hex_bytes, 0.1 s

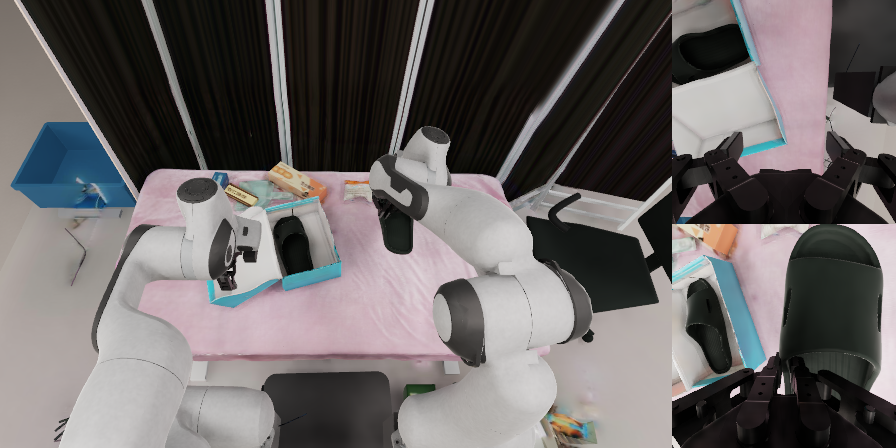R 166 933 645, -23 97 1, 97 23 -4, 9. L -228 865 422, 0 100 2, -1 2 -100, 85. Camera 1171, 2 84 54, 100 -2 0

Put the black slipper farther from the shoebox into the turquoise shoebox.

7FD75981A8587B87EEFF0800800800800800800003
